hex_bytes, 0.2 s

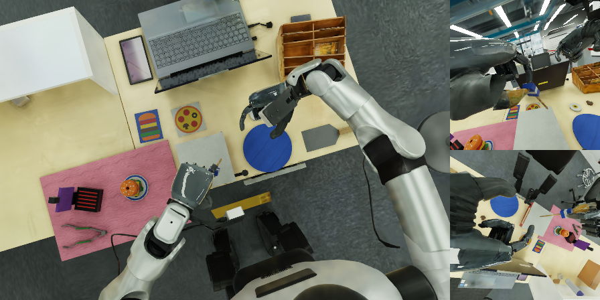R 90 959 108, -17 49 -86, -96 13 26, 68, tips 23 95 132, 19 169 137, 2 107 74, -20 110 78, -39 109 74. L -31 985 1, 19 92 35, -18 39 -90, 12, tips 56 -118 110, 55 -137 127, 28 -105 68, 7 -114 72, -12 -119 68. Camera 1263, 0 100 6, 100 0 0

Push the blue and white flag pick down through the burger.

80080080080080080034780080080080080080080080080080080080080080080079386386B7857E2898FFF800800800800800800800800800800800800800800800
